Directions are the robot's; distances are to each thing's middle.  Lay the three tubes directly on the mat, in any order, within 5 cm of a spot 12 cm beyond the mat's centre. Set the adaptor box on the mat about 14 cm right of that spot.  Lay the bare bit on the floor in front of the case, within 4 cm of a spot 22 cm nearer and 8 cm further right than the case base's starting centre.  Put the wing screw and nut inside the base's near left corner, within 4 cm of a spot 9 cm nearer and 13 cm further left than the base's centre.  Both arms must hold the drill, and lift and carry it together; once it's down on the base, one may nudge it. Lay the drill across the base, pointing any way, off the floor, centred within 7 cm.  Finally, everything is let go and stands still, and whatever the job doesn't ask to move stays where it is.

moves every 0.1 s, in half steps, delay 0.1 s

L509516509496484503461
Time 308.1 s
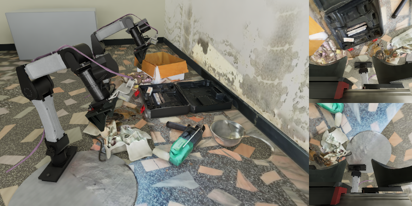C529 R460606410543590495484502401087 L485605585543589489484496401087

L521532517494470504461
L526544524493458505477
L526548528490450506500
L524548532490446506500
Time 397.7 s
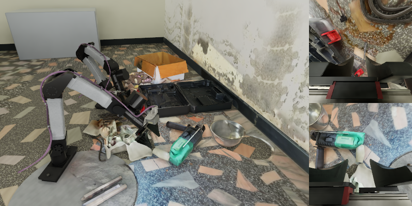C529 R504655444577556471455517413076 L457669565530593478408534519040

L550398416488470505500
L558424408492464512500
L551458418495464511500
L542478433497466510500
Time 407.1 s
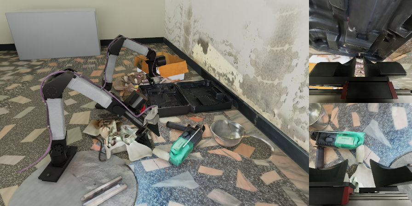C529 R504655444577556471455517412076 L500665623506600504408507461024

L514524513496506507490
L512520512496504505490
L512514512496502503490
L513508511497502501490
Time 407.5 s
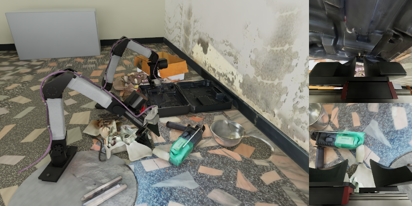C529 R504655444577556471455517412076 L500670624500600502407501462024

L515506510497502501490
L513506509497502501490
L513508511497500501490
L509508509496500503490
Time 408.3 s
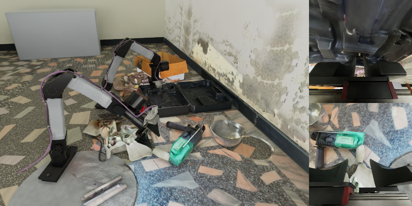C529 R504655444577556471455517412076 L501674626497600501407498462024

L507496504
L507496504
L505496503
L504496500
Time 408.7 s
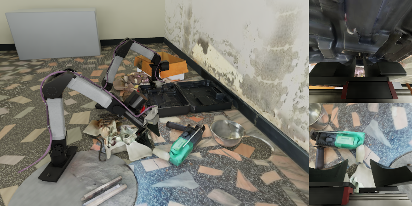C529 R504655444577556471455517412076 L501674627497600501407498463024

L504498497
L504498497
hold
hold
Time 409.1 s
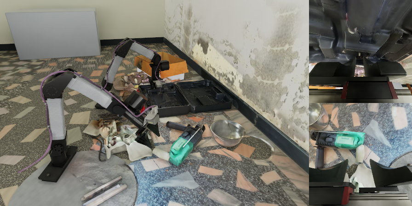C529 R504655444577556471455517412076 L502673627497600501407498463024

hold
hold
L500500500500500500514
L500500500500500500514
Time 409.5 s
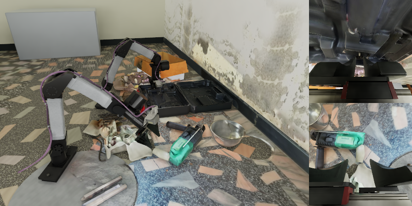C529 R504655444577556471455517412076 L502673626498600500407498463024

L500500500500500500512
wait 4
L500478500504500493500
L500456500506500487500
L512422486508506475500
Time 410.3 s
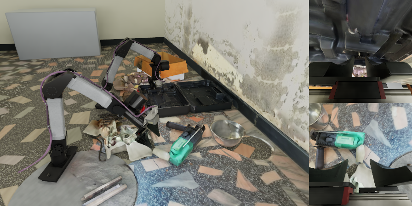C529 R504655444577556471455517412076 L502673626498600500407498463037

L521392470509510464500
L526410446503516466500
L534450421499524475500
L533488409494528486500
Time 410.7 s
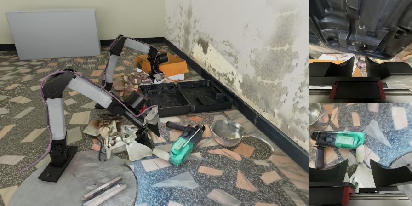C529 R504655444577556471455517412076 L508658622516599504407517469037

L517502428495520493500
L518496431494520490500
L521492426493522488500
L525488412492526485500
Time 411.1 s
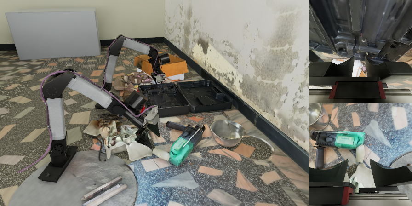C529 R504655444577556471455517412076 L514658611521598499404520479037

L516488427495520488500
L519486429493520488500
L526486428494520486500
L536484417492524485500
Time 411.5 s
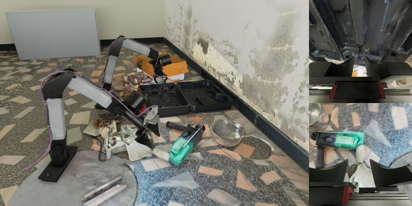C529 R504655444577556471455517412076 L519658600526596493404525489037

L526486433493520488500
L536486435491518487500
L550488435492518485500
L560490423490522484500
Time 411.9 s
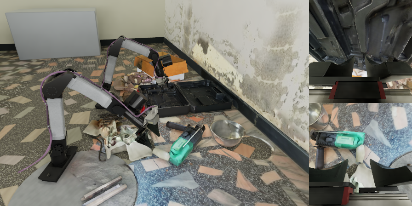C529 R504655444577556471455517412076 L525656590531594487405531497037

L545496435493518488500
L542498433492518489500
L546494429491518487500
L554492417489522486500
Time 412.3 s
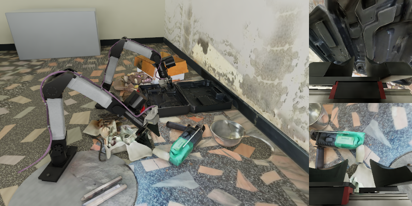C529 R504655444577556471455517412076 L533657581535592480407536505037

L538494432492518489500
L537496429492518489500
L540494424490518488500
L546494411489522486500
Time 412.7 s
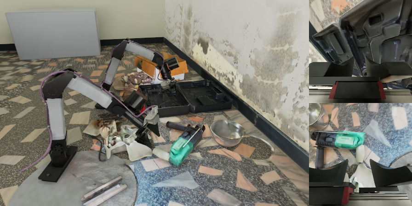C529 R504655444577556471455517412076 L539657571537589473410541512037

L532496426490518488500
L528496425491518491500
L529494418490518488500
L535494406488522488500
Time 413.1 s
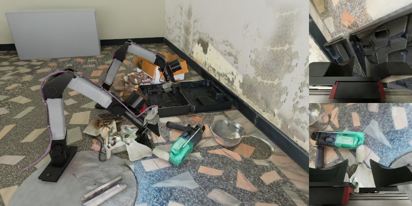C529 R504655444577556471455517412076 L545656560539586466413547518037

L522498424491518491500
L520496423491518491522
L523494418490520488522
L526492401488522488513
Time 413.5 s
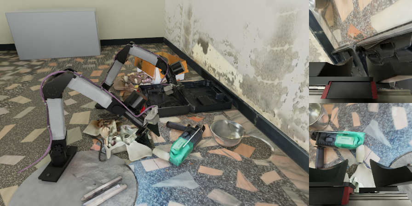C529 R504655444577556471455517412076 L549657548540582459418552523058

L515496418491518491500
L513498419490518493500
L517496415489520490500
L521496403486522487500
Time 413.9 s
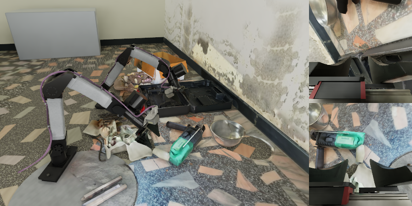C529 R504655444577556471455517412076 L553657536539578452422556528059

L511500419489518490500
L511504419490518493500
L521502417489518490500
L527504409488520488500
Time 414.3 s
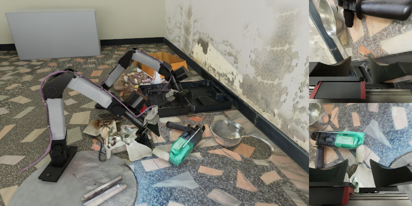C529 R504655444577556471455517412076 L556657524539574445428562532059

L516506423489516490500
L512508430490516493500
L514504440490514493500
L516502445491512491500
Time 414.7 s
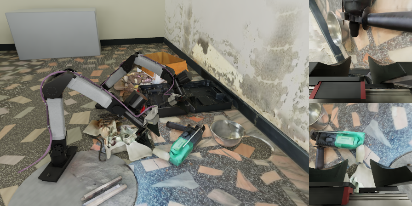C529 R504655444577556471455517412076 L560659515537570439433566534059

L509506449493510492500
L505504453494510495500
L503502457495508496500
L503500462495508496500
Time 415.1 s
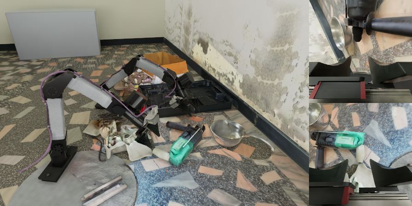C529 R504655444577556471455517412076 L562660510537567436436569535059

L502502465495508496500
L502504465495508496500
L502504465495508496500
L500502469495506497500
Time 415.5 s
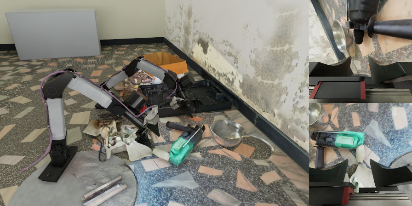C529 R504655444577556471455517412076 L563661507537566434438570535059

L498500472496504498500
L498496477
L497496479
L495500482
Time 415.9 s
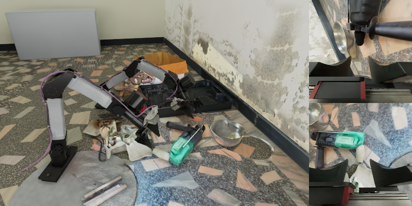C529 R504655444577556471455517412076 L564661506537565434439571535059

L494502481
L495502484
L496502489
hold
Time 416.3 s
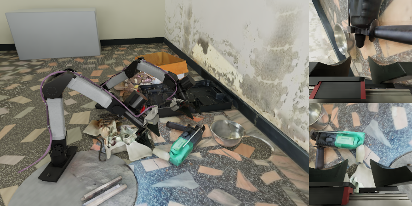C529 R504655444577556471455517412076 L563661503536565433440571536059

hold
hold
hold
hold
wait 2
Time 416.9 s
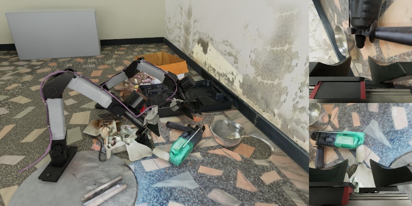C529 R504655444577556471455517412076 L563661503536564433440571536059

hold
R513524497 L505512489500500496500
R523550494 L511522477500498491500
R526570493 L511538468503498490500
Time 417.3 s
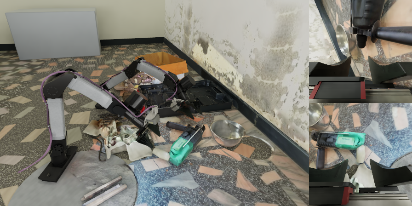C529 R506656445579554471455519412076 L565660502539561431443575534059

R520578487499500506500 L505554462506496492500
R514568485 L511558463505496494500
R510560485 L515550469504496495500
R505546489 L519534480504496497500
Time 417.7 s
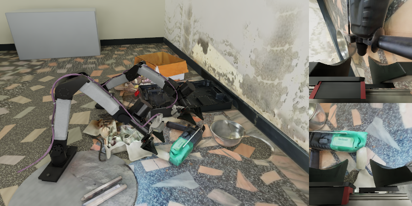C529 R510665444578555471455518413076 L566667495540560431446577535059

R503538490 L523516485501496494500
R503534490 L521504484500498491500
R503532490 L517504484501498494500
R500526491 L510506485
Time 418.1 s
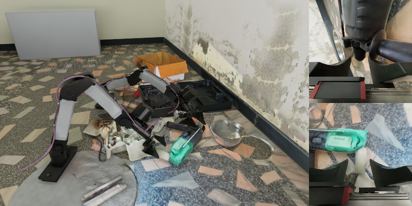C529 R512670444578555471455518413076 L570671492542558431448578534059

R500522491 L504512482502500496500
R502520492 L499516479
R503522490 L498518477501502498500
R502520492 L496518476
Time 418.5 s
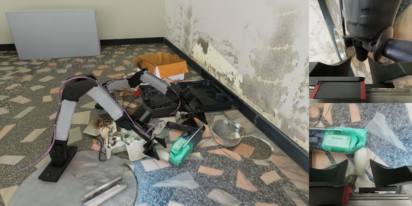C529 R512673443578556471455518413076 L572671492545557431449580533059

R502518492 L494520472
R504514493 L490520471500504500500
R501512494 L486520473
R501510494 L482520473
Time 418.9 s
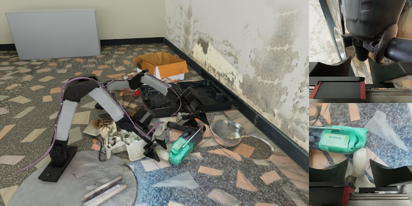C529 R512674443577556471455517413076 L574671492546556431450581532059

R501506494 L482520473
R501508494 L482520473
R501508494 L482520473501506503500
R500508496 L482520473501506503500
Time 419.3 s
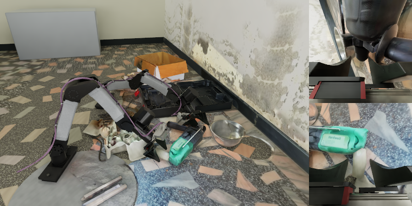C529 R513674443578556471455517413076 L574671492546556431450581532059

R499506497 L484520474
L483520476
L484520479
L485520481503504504500
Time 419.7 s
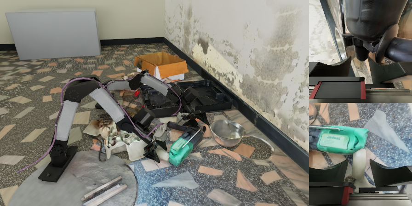C529 R513675442577556471455517412076 L574671491546555431451581532059

L484520483503504504500
L484520483503504504500
L485520486503504504500
L484520488503504504500
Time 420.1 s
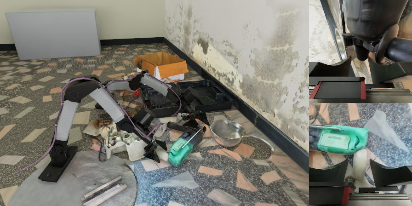C529 R513675442577556471455517412076 L574671490546555430451581532058

L486520488504504502500
L486520488503504504500
L485520490503504504500
L487520491503504504500
L486520493503504504500
L486520493503504504500
L486522493505504504500
L487522494505504504500
L487520494503504504500
L487520494503504504500
L487520494505504504500
L487520494505504504500
L487520494503504504500
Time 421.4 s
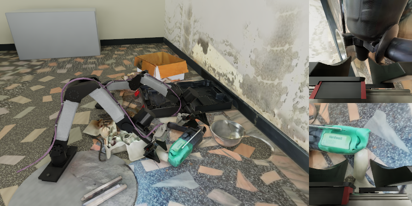C529 R513675442577556471455517412076 L573671490546555430451581532058

L487518494
L487520494503504504500
R496500498500506500480 L490518497503508504488
R492500498500510500480 L493516501503512504488
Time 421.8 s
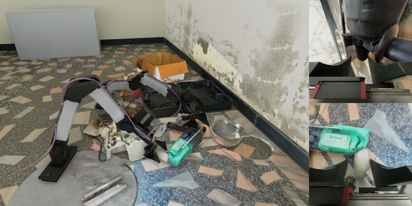C529 R513675442577556471455517412067 L573672490546555431451581532054

R493500496500508500460 L496512500503512504460
R496500500500506500460 L497502501500510500460
R499496506503504499460 L497498501497506501462
R500496509503502499460 L496500503497506501462
